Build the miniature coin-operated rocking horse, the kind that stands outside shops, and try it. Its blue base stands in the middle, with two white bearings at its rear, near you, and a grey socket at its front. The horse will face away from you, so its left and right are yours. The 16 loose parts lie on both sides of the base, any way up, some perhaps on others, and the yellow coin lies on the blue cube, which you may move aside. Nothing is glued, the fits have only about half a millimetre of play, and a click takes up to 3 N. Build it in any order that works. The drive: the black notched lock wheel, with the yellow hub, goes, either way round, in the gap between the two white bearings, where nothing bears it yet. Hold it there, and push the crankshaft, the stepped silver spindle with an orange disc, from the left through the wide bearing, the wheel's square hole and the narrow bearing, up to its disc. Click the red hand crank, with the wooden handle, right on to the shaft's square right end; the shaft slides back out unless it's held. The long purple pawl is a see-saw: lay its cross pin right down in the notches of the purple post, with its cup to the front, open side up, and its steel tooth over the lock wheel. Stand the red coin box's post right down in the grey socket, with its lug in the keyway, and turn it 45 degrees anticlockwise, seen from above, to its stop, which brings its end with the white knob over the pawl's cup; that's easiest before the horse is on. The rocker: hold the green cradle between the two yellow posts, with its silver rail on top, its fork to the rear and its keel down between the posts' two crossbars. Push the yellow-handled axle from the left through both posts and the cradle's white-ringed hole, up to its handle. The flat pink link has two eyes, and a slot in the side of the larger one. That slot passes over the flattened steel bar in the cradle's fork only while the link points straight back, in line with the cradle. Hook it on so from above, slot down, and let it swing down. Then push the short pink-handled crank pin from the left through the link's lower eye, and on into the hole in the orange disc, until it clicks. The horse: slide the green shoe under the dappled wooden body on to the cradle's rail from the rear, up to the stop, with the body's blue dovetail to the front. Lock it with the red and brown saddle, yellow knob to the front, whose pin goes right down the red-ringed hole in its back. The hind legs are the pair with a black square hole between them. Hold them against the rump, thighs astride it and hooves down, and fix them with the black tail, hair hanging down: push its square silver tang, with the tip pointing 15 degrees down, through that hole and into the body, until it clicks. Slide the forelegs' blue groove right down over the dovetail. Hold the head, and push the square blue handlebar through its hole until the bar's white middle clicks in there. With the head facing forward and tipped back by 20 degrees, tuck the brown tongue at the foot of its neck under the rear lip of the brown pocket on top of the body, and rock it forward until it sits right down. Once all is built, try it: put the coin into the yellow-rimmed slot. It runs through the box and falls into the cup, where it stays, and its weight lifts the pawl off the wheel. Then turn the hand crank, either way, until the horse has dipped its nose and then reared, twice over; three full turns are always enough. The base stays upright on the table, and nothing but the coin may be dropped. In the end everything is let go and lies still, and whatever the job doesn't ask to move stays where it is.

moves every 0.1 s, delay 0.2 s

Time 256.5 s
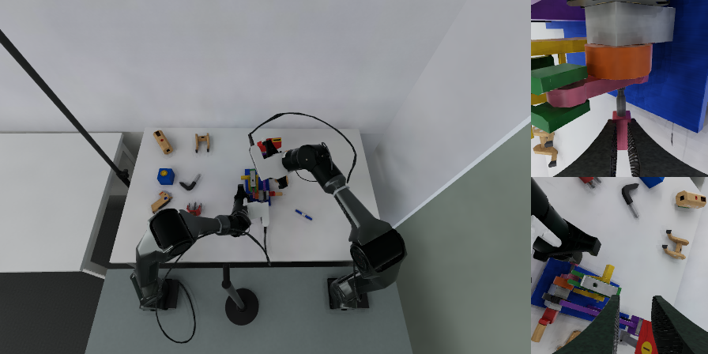C560 R499681361441574531467442574026 L482736365499564577507577436011

L499507498498501502490
L499508498
L499508498
L499507498
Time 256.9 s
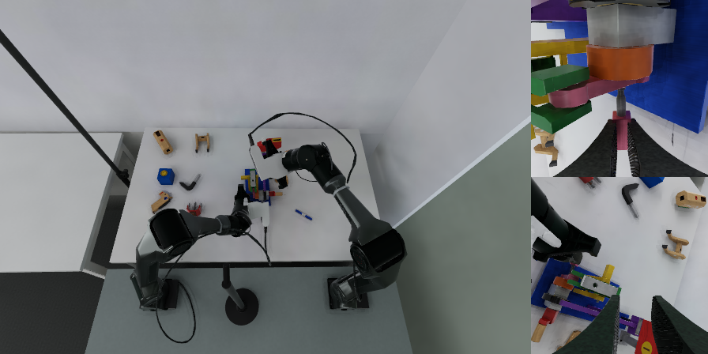C560 R499681361441574531467442574026 L482736365499564577506577436011

L499505499
L500503499
L499502499
hold
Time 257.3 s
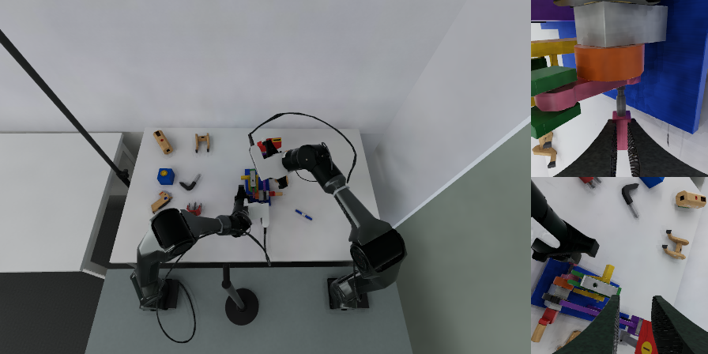C560 R499681361441574531467442574026 L482738365498565576505576435011

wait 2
L499502500
L499504500500501500490
L499503500
L500502500
hold
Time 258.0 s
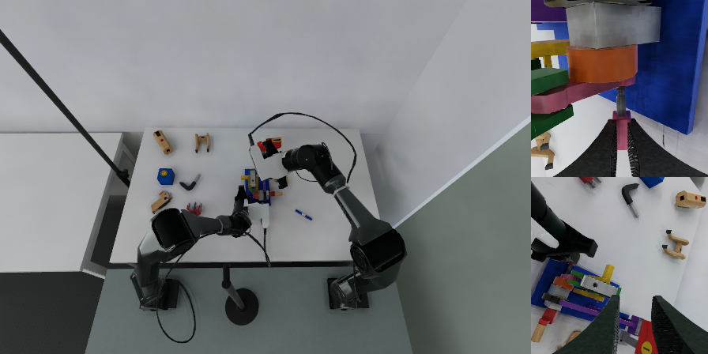C560 R499681361441574531467442574026 L482739365499565576504576435011

hold
hold
L500499501
L501498502500501501490
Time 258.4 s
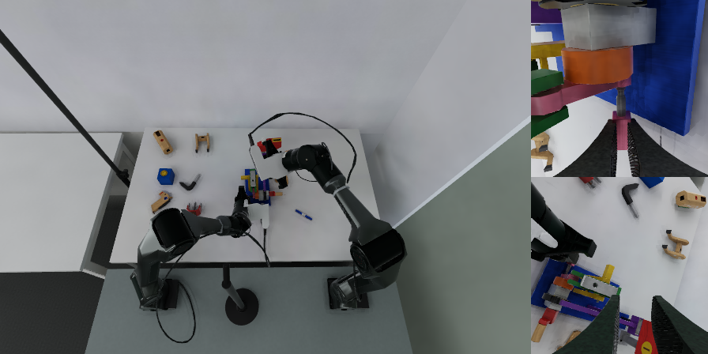C560 R499681361441574531467442574026 L482739365500565576504576435011

L502498502
L504498501
L504498501
L504498501
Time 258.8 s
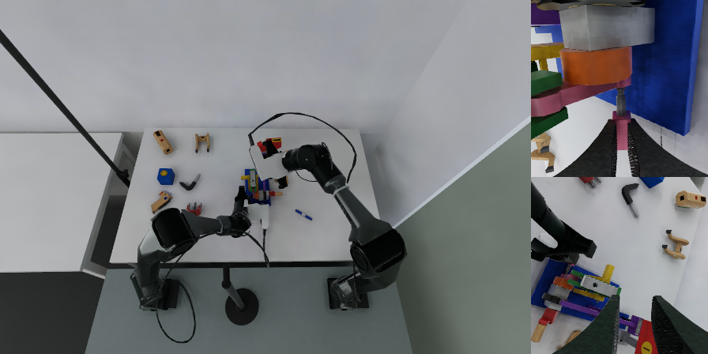C560 R499681361441574531467442574026 L483739365500565576502576435011

L503498501
L503498501
L502498501
L502498500
L502498500
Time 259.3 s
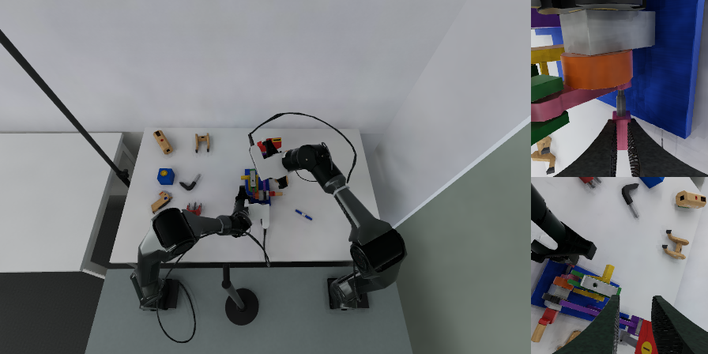C560 R499681361441574531467442574026 L483739365500565576502576435011

hold
hold
hold
hold
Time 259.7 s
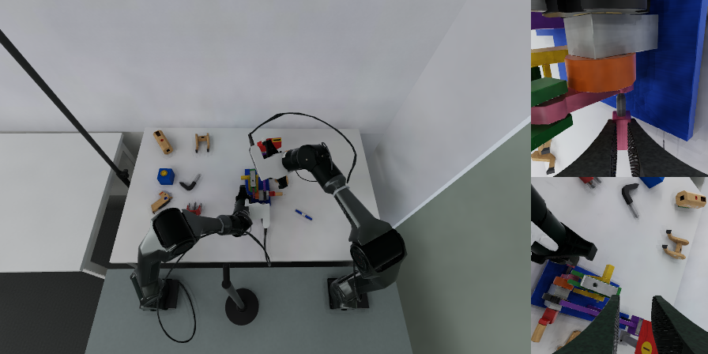C560 R499681361441574531467442574026 L483738365500565576503576435011

L501497497
L502494495500499500490
L502492492
L503489491500498499490
L502490494
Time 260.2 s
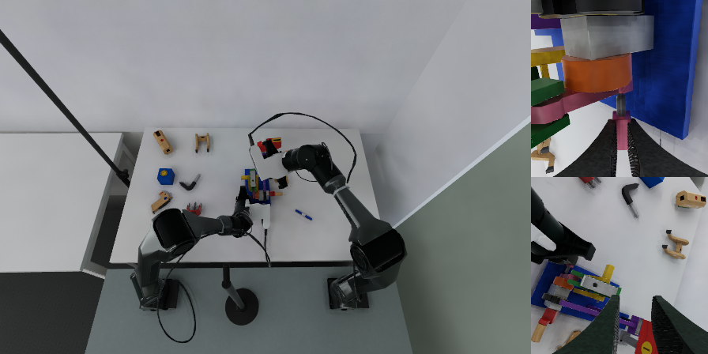C560 R499681361441574531467442574026 L483738364498566575503575434011

L502492497
L501493500
L502493501
L502493501
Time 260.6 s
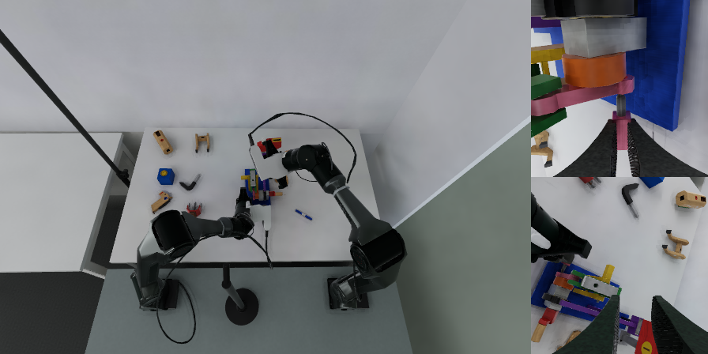C560 R499681361441574531467442574026 L484738362497566575504575434011

L502493501
L501495500
L501497500
hold
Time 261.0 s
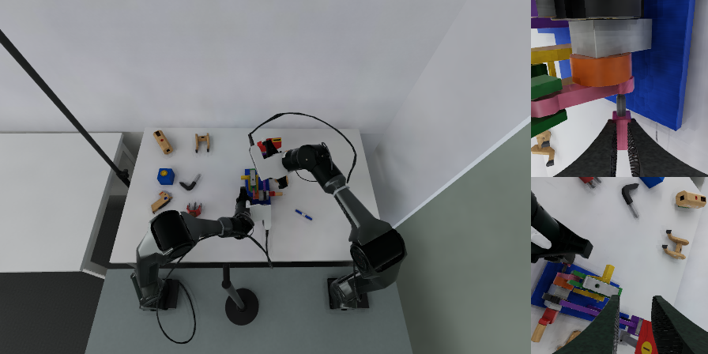C560 R499681361441574531467442574026 L484736362498566575505575434011

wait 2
L501500500
L502500501
L503500501501500500490
L504500501
L504501501
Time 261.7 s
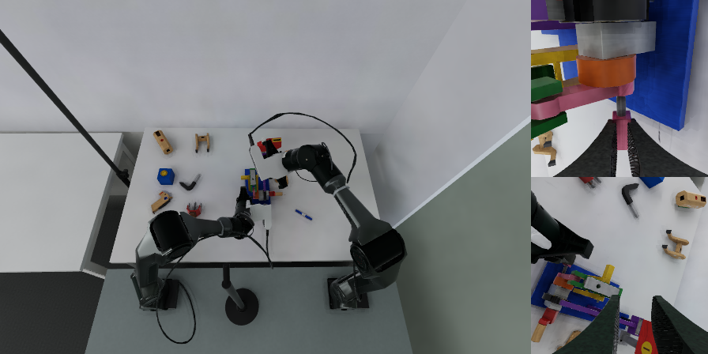C560 R499681361441574531467442574026 L484736363498565576505576435011

L505502501
L505502500
L504502500
L504502500
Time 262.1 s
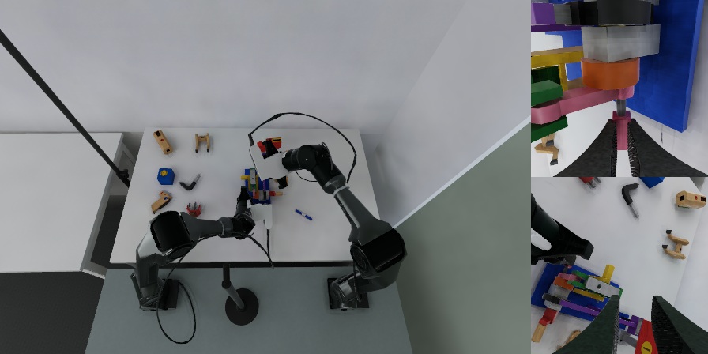C560 R499681361441574531467442574026 L485735363497565576505576435011

L505502501
L504502501
L504502500
L504501500
L503501500
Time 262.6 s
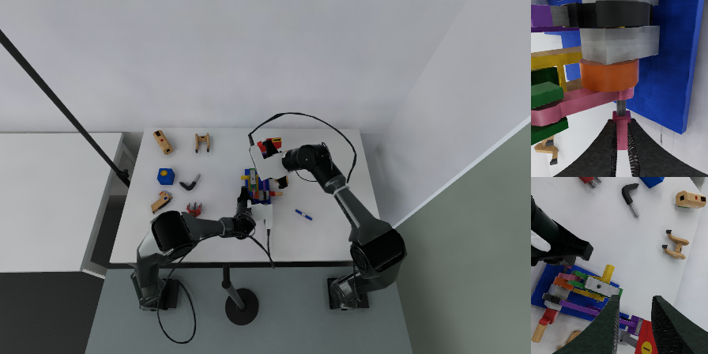C560 R499681361441574531467442574026 L485736363497565576505576435011

hold
hold
L498500501
L498501501
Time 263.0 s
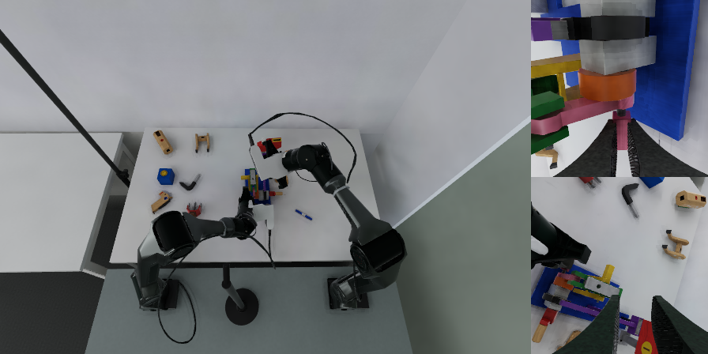C560 R499681361441574531467442574026 L486736362498565576505576435011

L498501501
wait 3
L502500500498500500490
L505500500495501499490
L505500500494501499490
L506499500497501499490
L508498499
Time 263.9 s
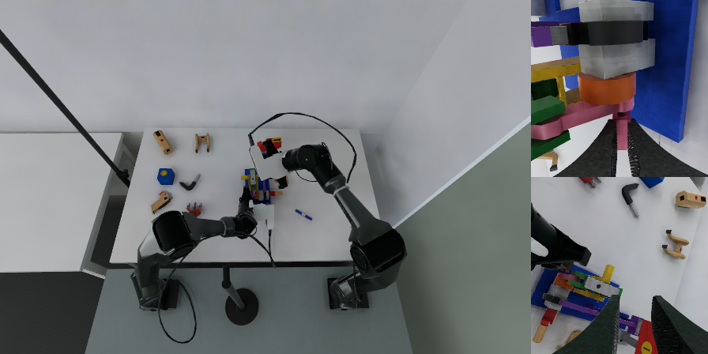C560 R499681361441574531467442574026 L487736363498567574504574433011

L507498499
L506499500
L505498500
L505498500
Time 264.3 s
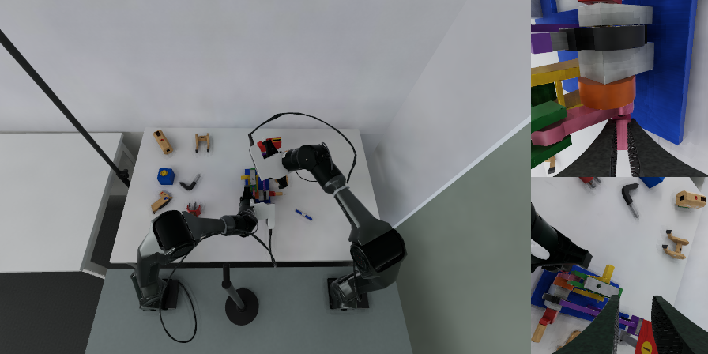C560 R499681361441574531467442574026 L487736363498568574504574432011

L505498500
L505498500
L504499500
L502499500
L502499500
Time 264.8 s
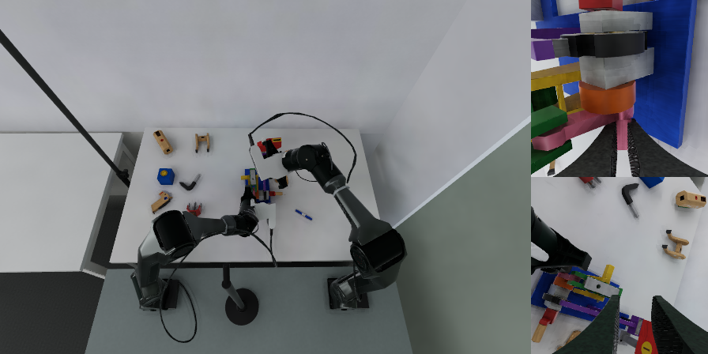C560 R499681361441574531467442574026 L488736363499568573504573432011

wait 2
L499501501
L497503502499499500490
L497504504
L498504505
L498504507
L497504508
L497503507
L496503505
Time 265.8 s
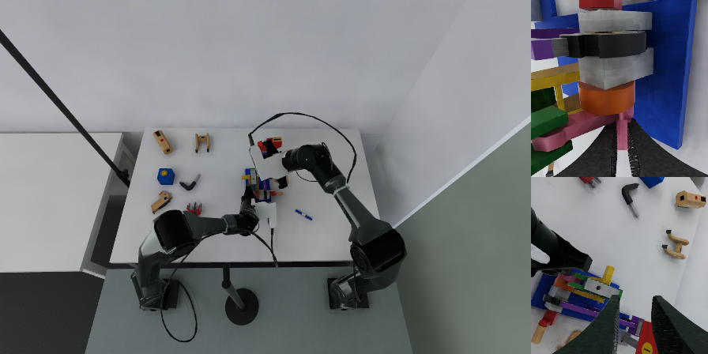C560 R499681361441574531467442574026 L489736364499568573505573432011

L495503504
L495503503
L495503503
L495503503
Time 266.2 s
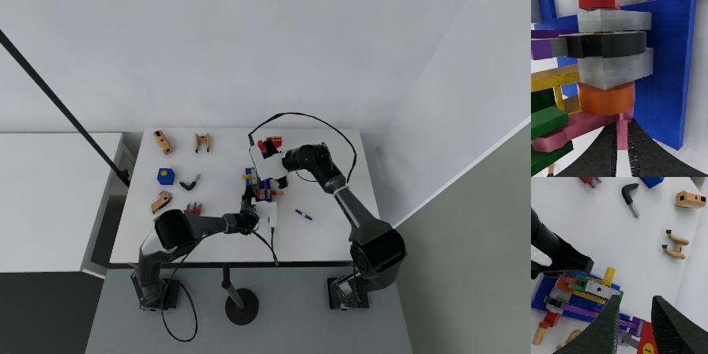C560 R499681361441574531467442574026 L489736364499568573505573432011

L495503503
L495502502
L497501500
L498500499
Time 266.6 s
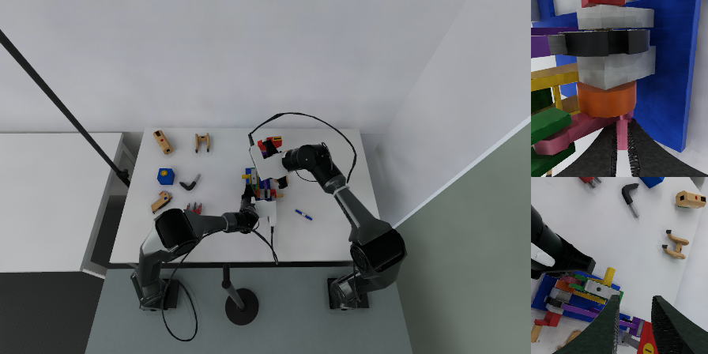C560 R499681361441574531467442574026 L488737365499569573505573431011

L498500499
L498500499
L498500499
L498500499
L498500499
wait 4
L499500499501500501514
L499500499501500501508
L499500499500500500505
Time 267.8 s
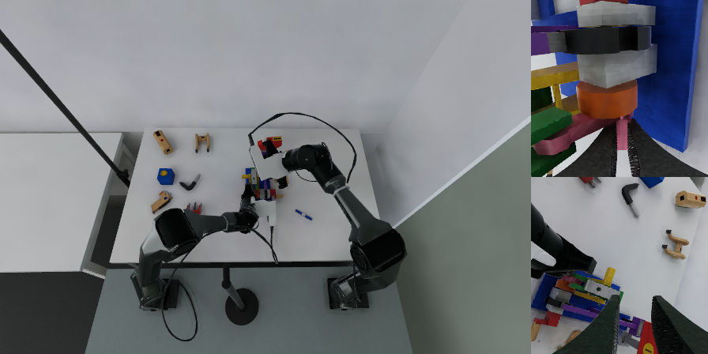C560 R499681361441574531467442574026 L488737365499569573505573432013

L502500500
L504500500
L505500499
L504500499
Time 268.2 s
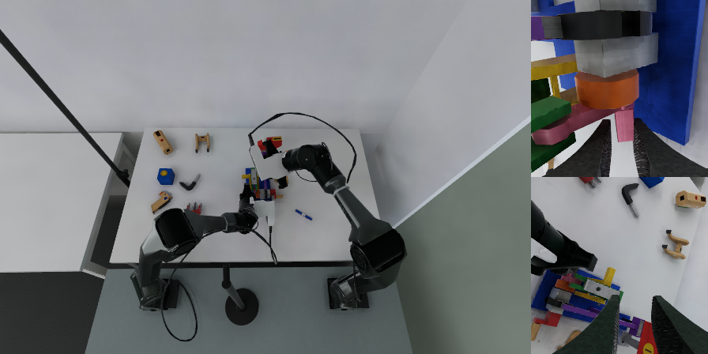C560 R499681361441574531467442574026 L487737365497568573505573432019

L503499500
L502499500
hold
hold
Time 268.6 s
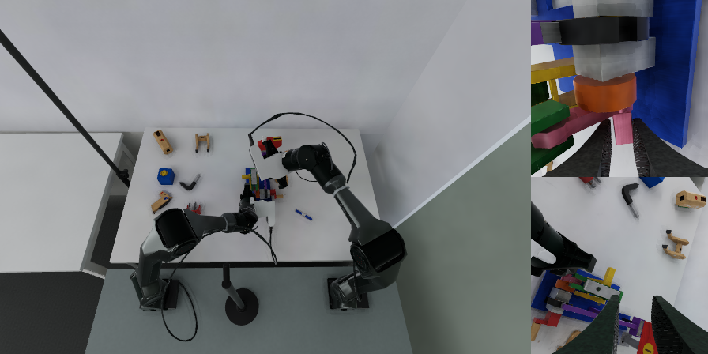C560 R499681361441574531467442574026 L488737365498569573505573432019

hold
R512498494497504504500 L501493492
R524496488493509508500 L501486484
R533494483490514512500 L500481478
R534493480489516514500 L498481475
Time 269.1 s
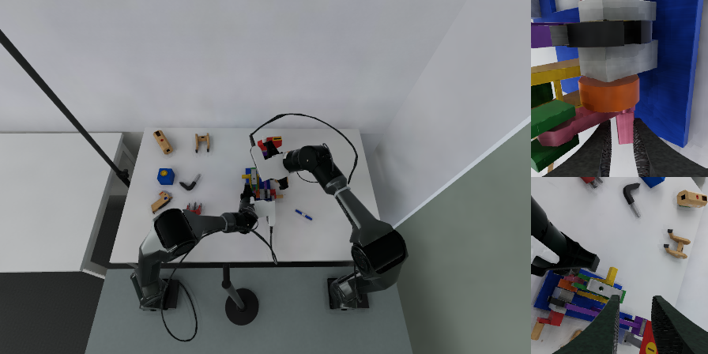C560 R502681359441574532470443577026 L488735364500568573505573432019

R531495478488516516500 L492483478499497501500
R529497478487516517500 L487484482498495500500
R524498479487516517500 L475488495497489496540
R520499480486515517500 L465493506496485494540
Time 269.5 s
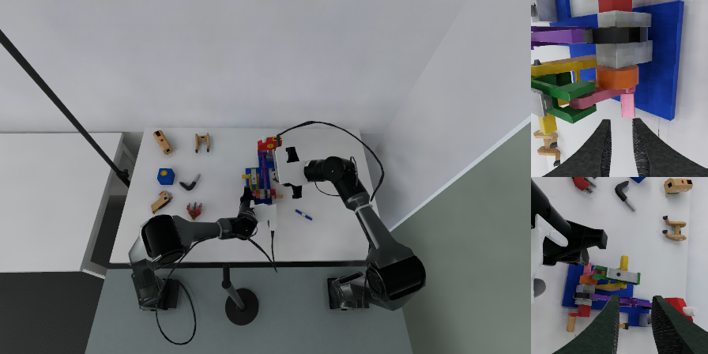C560 R513678352436567537494448585026 L488727357500568573508573432019

R511500485489510513500 L470498508497487495533
R509501487489510513500 L467501512497485494514
R509502486488511515500 L465501513497484492505
R507503489489509513500 L471503510497487493500
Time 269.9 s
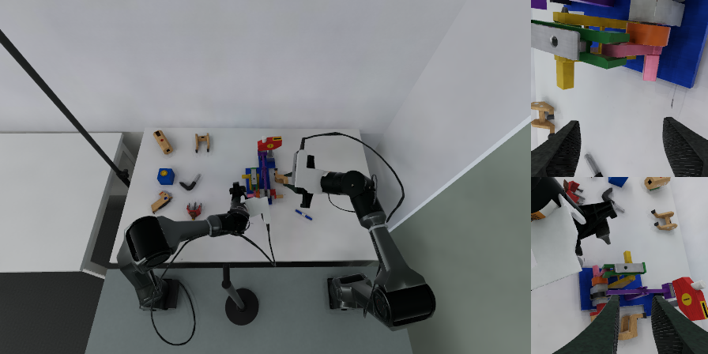C560 R519676347433561542514454588026 L479723360494569572522571433065

R506501490488509514500 L470503510498486492500
R506501490487510516500 L468503511498485490500
R503502492488508513500 L475504508498488492500
R503501492488508515500 L474504510498487491500
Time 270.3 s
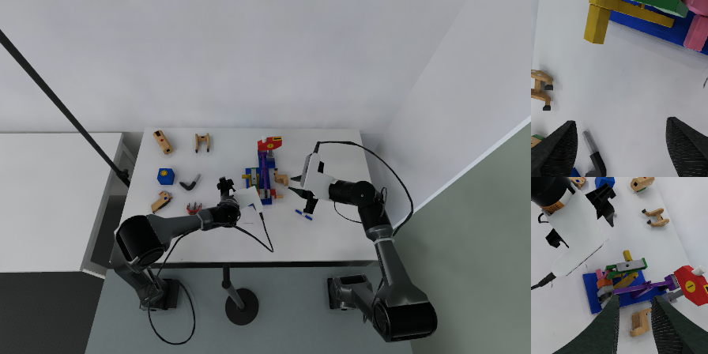C560 R523675343432556547531463588026 L468722364489571570540568438066

R504500492487510517500 L473504513498485490500
R505500491485512520500 L470504518498482488500
R504499491485512522500 L469504520499481487500
R500500494488507517500 L473503524500481486500
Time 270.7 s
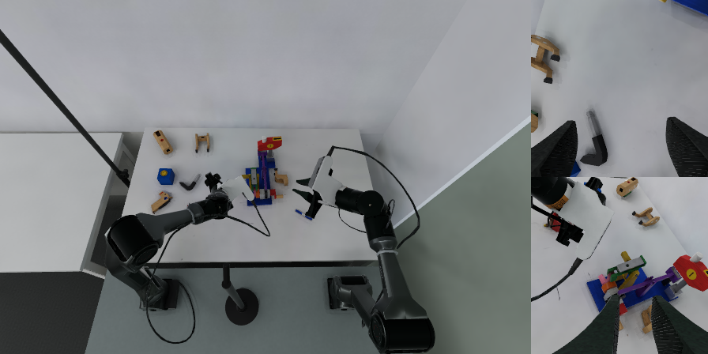C560 R526674341431550553547475585026 L458721368483572567556563446066

R497501497491503512500 L476502528501481486500
R495502499493499507500 L478503532502481486500
R495503500494498506500 L479507534501481487500
R495503500494498505500 L480510537501482487500
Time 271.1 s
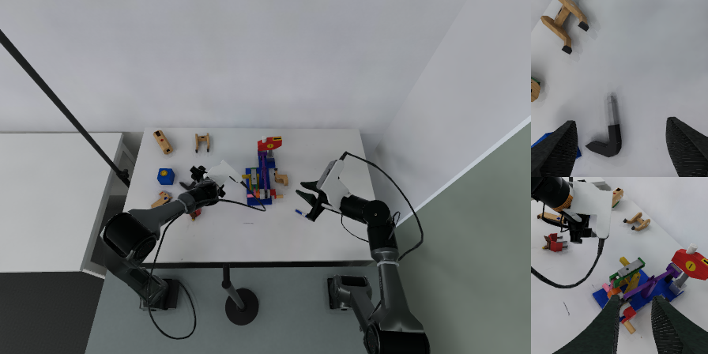C560 R527673339431545556556484581026 L448719377478573564575555464066

R494503500494498505500 L481510538502483487500
R495504500495498504500 L488510529502488489500
R497503501496499503500 L487509530502489490500
R498502501498499502500 L486509533502488489500
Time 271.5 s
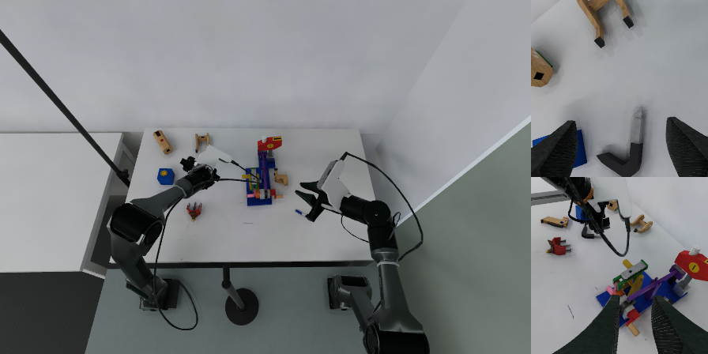C560 R526673339429544555556487582026 L440720388472574561587547483066

L488508531502490490500
L485508531503489490500
L481508532504488489500
L484507528504490490500
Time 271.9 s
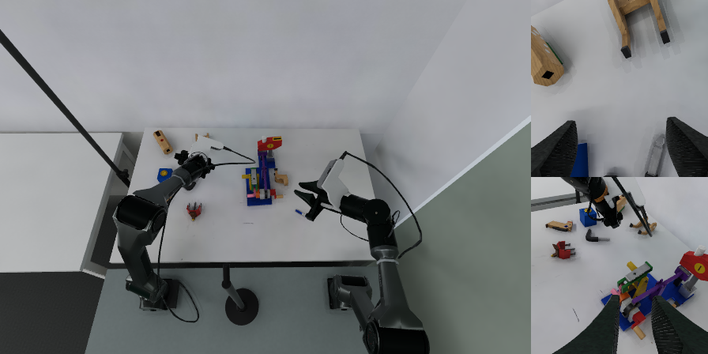C560 R526673339428544554556490583026 L434721396469576558591540496066

L481506528505489489500
L479504530505488489500
L483503527505490490500
L479502526505489489500
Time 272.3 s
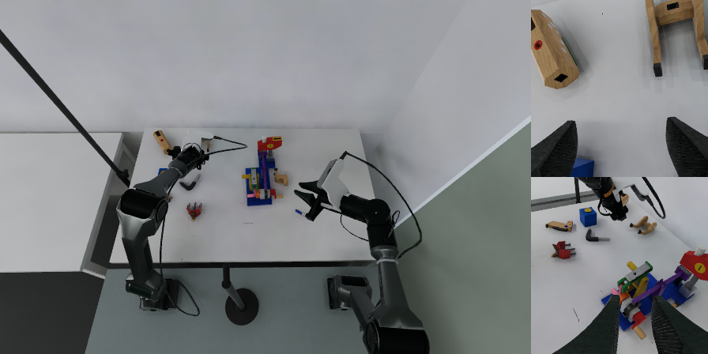C560 R526673339428544554556490583026 L426723404466577555594532512066

L475501526506487488500
L480500522505489490500
L477498521506488489500
L474496522506487488500
